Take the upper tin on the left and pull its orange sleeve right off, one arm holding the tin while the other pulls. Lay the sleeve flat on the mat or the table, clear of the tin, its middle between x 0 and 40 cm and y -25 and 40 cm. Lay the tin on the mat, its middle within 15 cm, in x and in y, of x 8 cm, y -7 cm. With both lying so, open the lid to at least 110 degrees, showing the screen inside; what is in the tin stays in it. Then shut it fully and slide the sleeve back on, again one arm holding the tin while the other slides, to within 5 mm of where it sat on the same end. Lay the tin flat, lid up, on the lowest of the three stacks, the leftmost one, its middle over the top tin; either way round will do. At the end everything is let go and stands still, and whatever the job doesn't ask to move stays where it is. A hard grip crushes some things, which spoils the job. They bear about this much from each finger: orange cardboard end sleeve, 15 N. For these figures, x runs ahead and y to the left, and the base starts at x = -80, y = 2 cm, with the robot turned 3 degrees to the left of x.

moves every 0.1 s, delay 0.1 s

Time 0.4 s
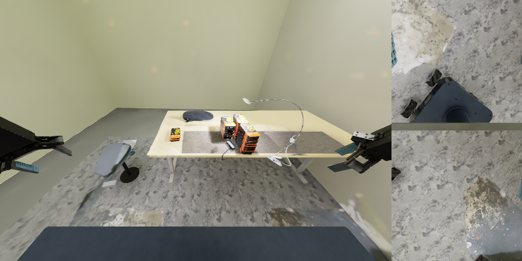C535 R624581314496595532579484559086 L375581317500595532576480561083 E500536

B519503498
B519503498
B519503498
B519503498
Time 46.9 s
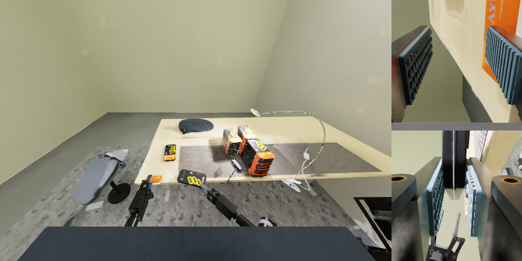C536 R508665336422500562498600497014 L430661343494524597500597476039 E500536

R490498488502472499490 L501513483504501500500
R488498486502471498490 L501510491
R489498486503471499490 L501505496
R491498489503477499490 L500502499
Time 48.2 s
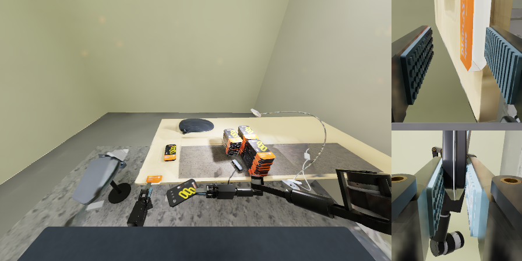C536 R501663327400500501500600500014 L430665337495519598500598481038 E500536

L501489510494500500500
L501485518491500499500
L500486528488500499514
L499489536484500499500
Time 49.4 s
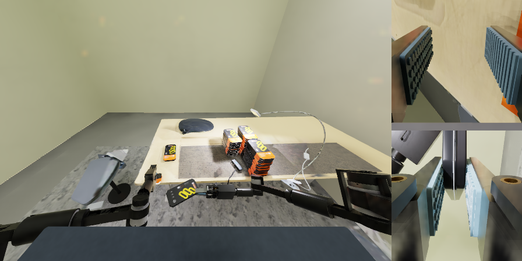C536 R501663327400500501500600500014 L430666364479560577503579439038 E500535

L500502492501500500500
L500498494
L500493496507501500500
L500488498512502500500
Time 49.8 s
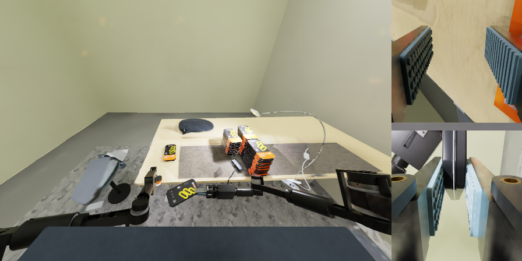C536 R501663327400500501500600500014 L431666361479558579503581441038 E500535

L500487489516504499500
L500487481519506498500
L500493467517508499500
L501496459515508499500
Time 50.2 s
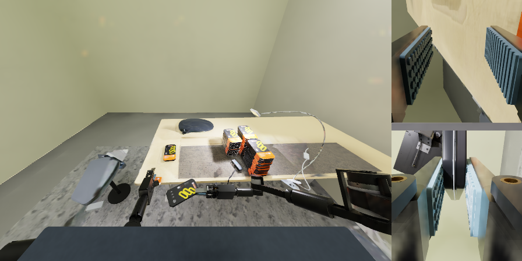C536 R501663327400500501500600500014 L431660355486537592503593463038 E500536

L501504458511506500500
L501509461508505500500
L501512472506503500500
L501513482504502501500
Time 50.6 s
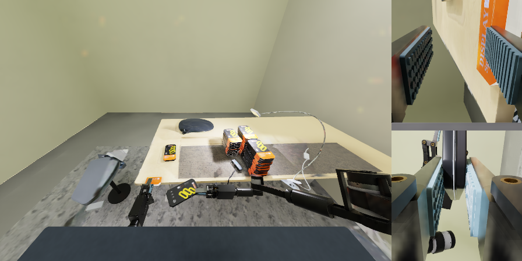C536 R501663327400500501500600500014 L431662339494522597501598478038 E500536

L501510491
L500506496
L500502498
hold
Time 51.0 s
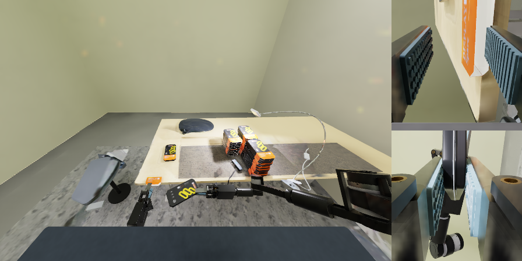C536 R501663327400500501500600500014 L431665335495519598500598481038 E500536

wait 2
L500501500502500500500
L499503501
L499506501505501500500
L499508502508501500500
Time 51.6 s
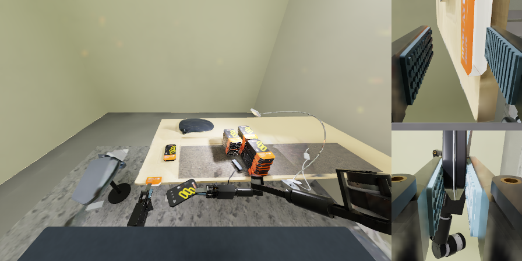C536 R501663327400500501500600500014 L431666335496516599501599484038 E500536

L499510502509501501495
L498512503510501501495
L500510506508501500495
L500508508506501500500
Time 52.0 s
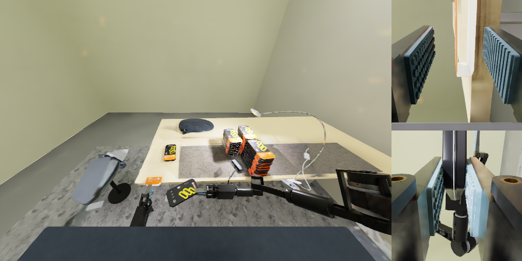C536 R501663327400500501500600500014 L430671337497504600500600496035 E500535

L501503511503501500495
L500501513501501500495
L499499512501500500495
L500499510501500500495
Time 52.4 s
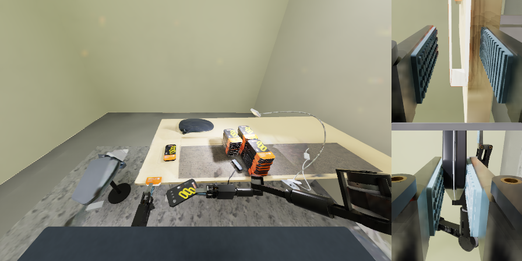C536 R501663327400500501500600500014 L430672341498499600500600501031 E500535

L501500506500500500495
L501500503500500500495
L500500501501500500495
L500500500500500500495
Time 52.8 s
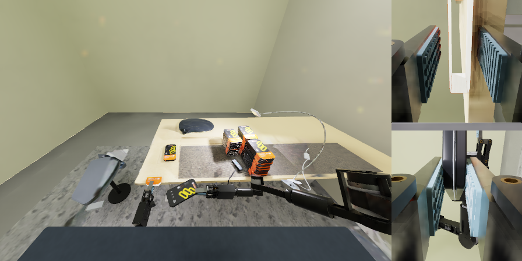C536 R501663327400500501500600500014 L430672344497499600500600501026 E500535

L501500500500500500495
L501500500501500500495
L500500500501500500495
L501500499500500500495
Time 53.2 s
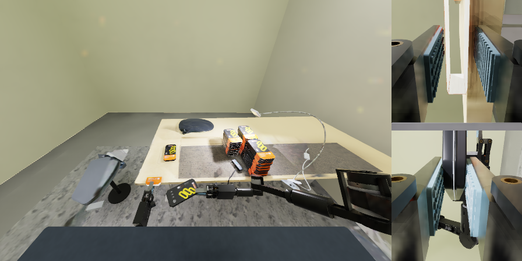C536 R501663327400500501500600500014 L430672344497499600500600501020 E500535

L500500499500500500495
L499500500500500500495
L500500500500500500495
hold
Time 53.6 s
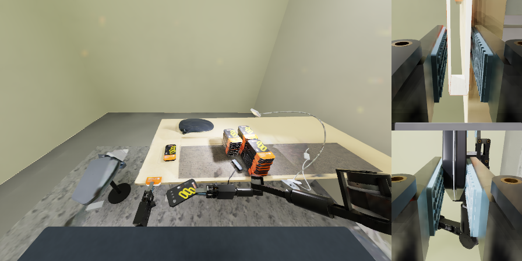C536 R501663327400500501500600500014 L430672344498499600500600501016 E500535

hold
hold
L500500500500500500508
hold
hold
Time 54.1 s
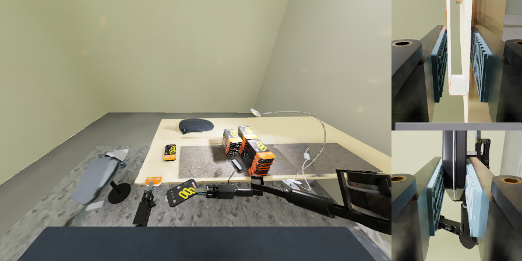C536 R501663327400500501500600500014 L430672344497499600500600501016 E500535

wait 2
L500497499
L500495498
L501491493500503500500
L501487489499505501500
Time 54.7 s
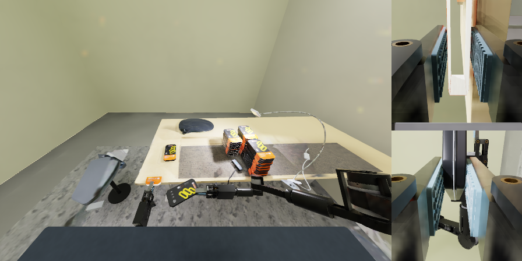C536 R501663327400500501500600500014 L431670343498499600500600501016 E500535

L503487484498511502500
L505486479497517501500
L504489476497523503500
L508491474497527504500
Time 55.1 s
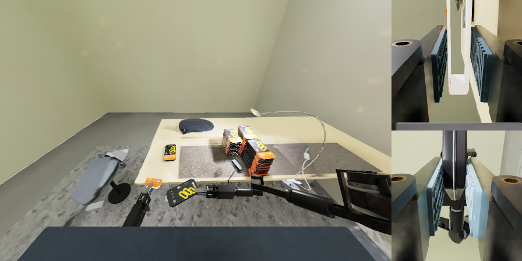C536 R501663327400500501500600500014 L433664335519502598499600498016 E500536

L507492472496528505500
L506492472496528505500
L505492472497529505500
L506492473498529505500
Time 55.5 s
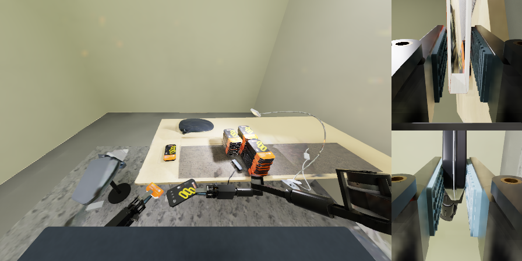C536 R501663327400500501500600500014 L438661323558509581494600493016 E500536

L508493475498526505500
L509494477497523504500
L514496483498517503500
L517499489499511504500
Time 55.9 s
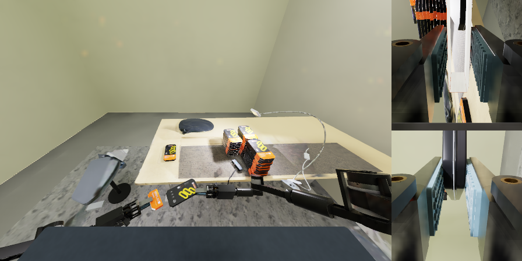C536 R501663327400500501500600500014 L443658312583516554487599492016 E500536

L517501493499505503500
L515502497
L511501499
L506500500
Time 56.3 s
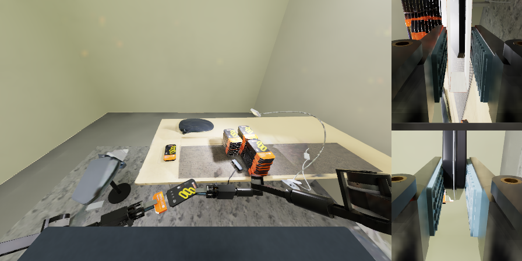C536 R501663327400500501500600500014 L450658310586519548482598492016 E500536

L502500499
hold
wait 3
L500501501499501501500
L500502502
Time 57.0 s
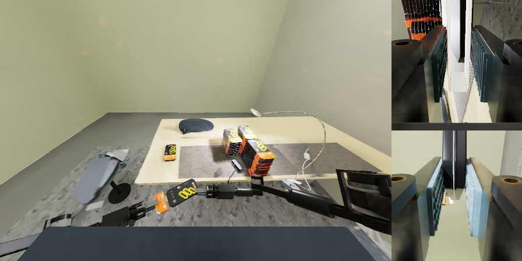C536 R501663327400500501500600500014 L451659310586519547482598491016 E500536

L500503503
L501505504498501500500
L504504504
L507502504
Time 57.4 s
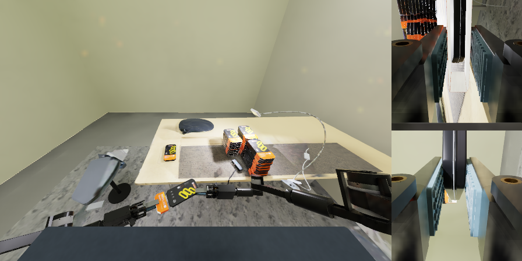C536 R501663327400500501500600500014 L451660311586521546482598489016 E500536

L506502503
L505502503
L503503502
L502503501
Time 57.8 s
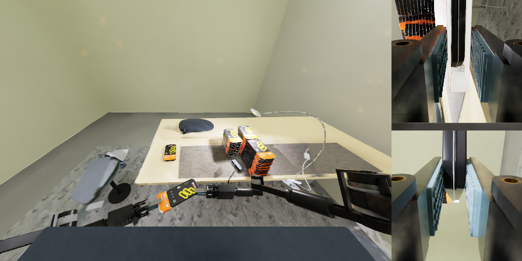C536 R501663327400500501500600500014 L454661312587521545482598489016 E500536

L502504501502500496500
L502504501504500493500
L505503501504500491500
L505503501505500490500
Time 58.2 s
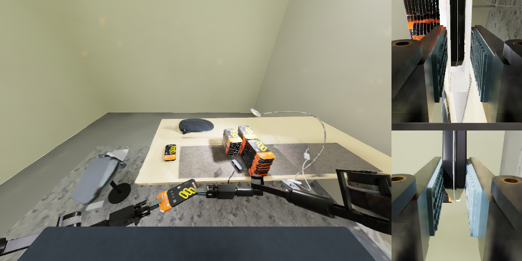C536 R501664327400500501500600500014 L454662313588513546488599494016 E500536

L506503502504500492500
L510500503503500493500
L511499505502500496500
L513499506
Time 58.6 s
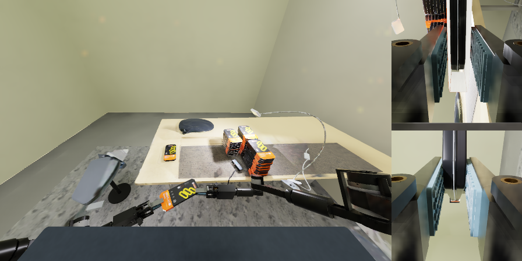C536 R501664327400500501500600500014 L457664314588501547499600499016 E500535

L514500507
L514500507
L513500506
L512500505
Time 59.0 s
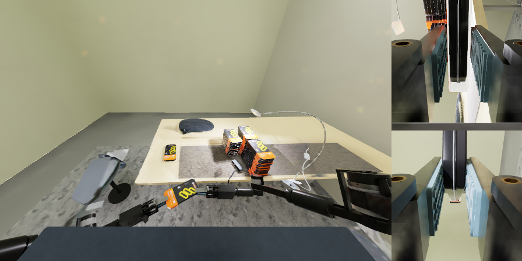C536 R501664327400500501500600500014 L462664317588500547500600500016 E500535

L506499503
L502500501
hold
hold
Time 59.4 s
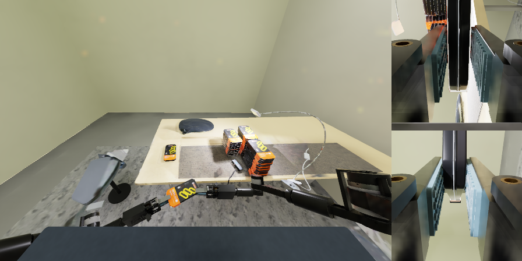C536 R501664327400500501500600500014 L465664318588500547500600500016 E500535

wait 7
L499499500500500499514
L498499499500500499506
L492500496500500500514
L485500493500500500511
R504497503500503500490 L479500489500500500517
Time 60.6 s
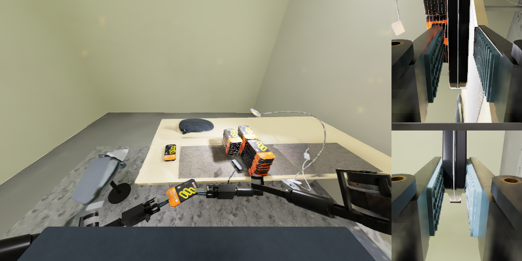C536 R501664327400500501500600500014 L463664318588500547500600500023 E500535

R507494506500506500490 L475500487500500500513
R517487512500514500490 L480500490500500500511
R525481517500520500490 L486500493500500500507
R532477522499525499490 L492499497500500500507
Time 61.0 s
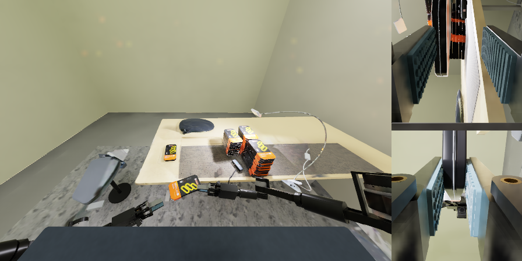C536 R505658331401499516500600501014 L454664313588500547500600500034 E500536

R538474525498529499490 L497499499500500500506
R541475525498529500490 L499500500500500500506
R540475524498529500490 L500500500500500500505
R538473525498530501490 L500500500500500500505
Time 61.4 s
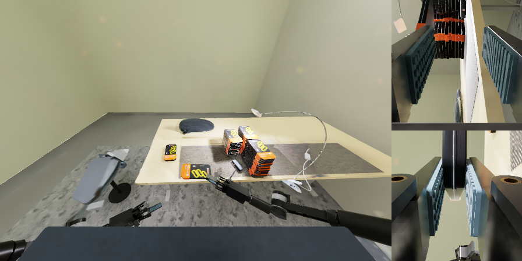C536 R520645341416499554501600502014 L453664312588500547500600500035 E500536

R539474525497529501490 L500499500500500500505
R538477529497529501490 L500499500500500500505
R536480533498529501490 L499500500500500500505
R534487541498529502490 L500500500500500500505
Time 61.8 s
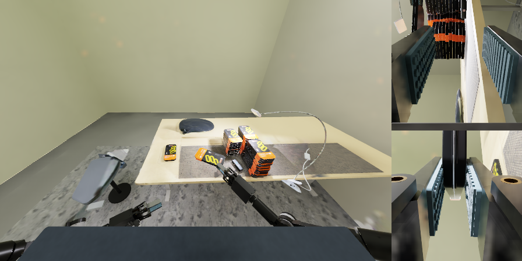C536 R536634353447500585502600501014 L453664312588500547500600500035 E500536

R532492547499529502490 L500500500500500500505
R529493550499529502490 L500500500500500500505
R529494553499528502490 L500500500500500500505
R527493552500527502490 L500500500500500500505
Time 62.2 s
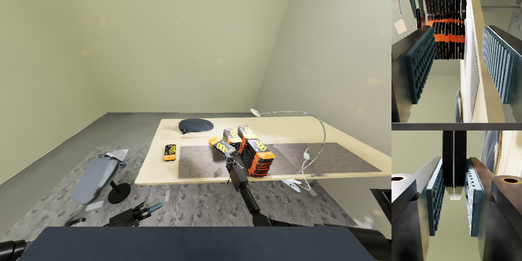C536 R550631374489501599501600499014 L453664312588500547500600499035 E500536

R526494551501527501490 L500500500500500500505
R522498543501523501490 L500500500500500500505
R516501536500518501490 L500500500500500500505
R511506523500511500490 L500500500500500500505
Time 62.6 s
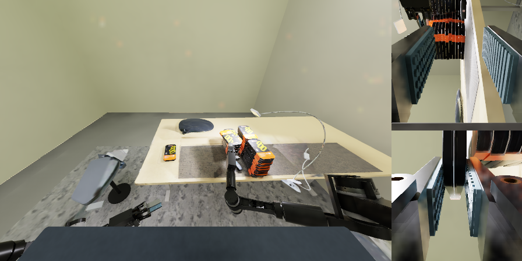C536 R562631394526501597500600499014 L453664312588500547500600499035 E500536

R504509512500505500490 L500500500500500500505
R502508505500502500505 L500499500500500500505
R500505502 L500500500500500500505
R500503500500500500520 L500500500500500500505
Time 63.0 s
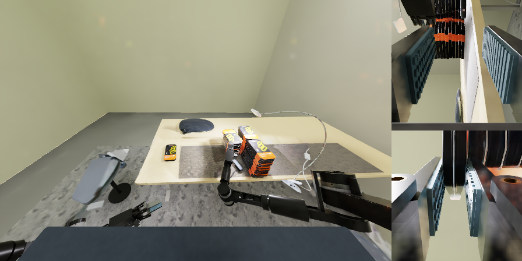C536 R564633399533501594500600499014 L453664312588500547500600499035 E500536

R500502500500500500520 L500500500500500500505
R499501499500500500516 L500500500500500500505
R498501497 L500500500500500500505
R496501491 L500500500500500500505
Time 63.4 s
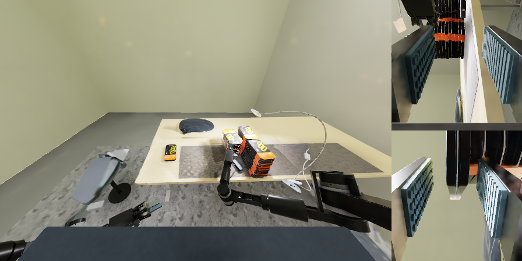C536 R564634399534500594500600500032 L453664312588501547500600499035 E500536

R495500485 L500499500500500500505
R491499476 L500499500500500500505
R488499469 L500500500500500500505
R489499471500500500505 L500500500500500500505
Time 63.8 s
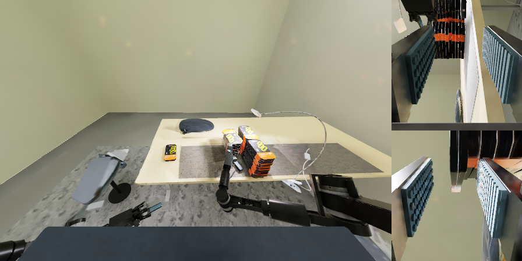C536 R561633391533500594500600500032 L453664312588500547500600499035 E500536

R491499475500500500505 L500500500500500500505
R494500485 L500500500500500500505
R497500493 L500499500500500500505
R499499497 L500500500500500500505
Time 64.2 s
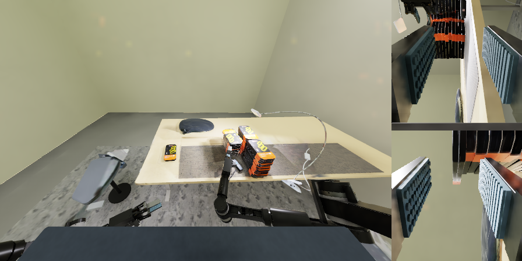C536 R558633383534500594500600500035 L453664312588500547500600499035 E500536

L500500500500500500505
L500500500500500500505
L500500500500500500505
L500499500500500500505
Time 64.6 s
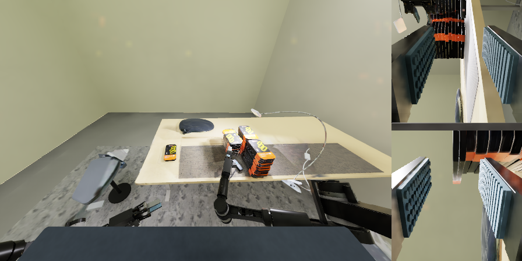C536 R558633382534500594500600500035 L453664312588500547500600499035 E500536

L500500500500500500505
L500500500500500500505
L500500500500500500505
L500500500500500500505
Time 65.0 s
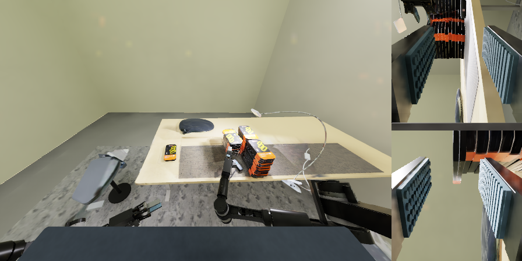C536 R558633382534500594500600500035 L453664312588500547500600499035 E500536

L500499500500500500505
L500500500500500500505
L500500500500500500505
L500500500500500500505
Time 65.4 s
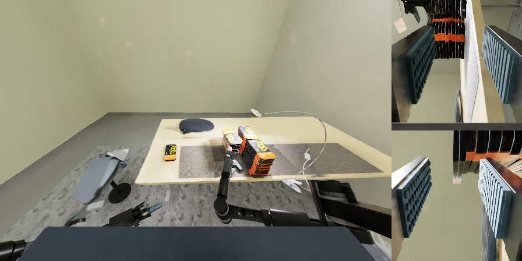C536 R558633382534500594500600500035 L453664312588500547500600499035 E500536

L500500500500500500505
L500499500500500500505
L500500500500500500505
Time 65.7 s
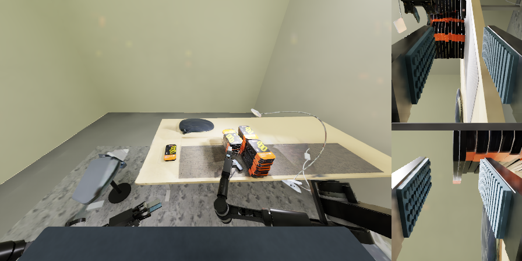C536 R558633382534500594500600500035 L453664312588500547500600499035 E500536

done
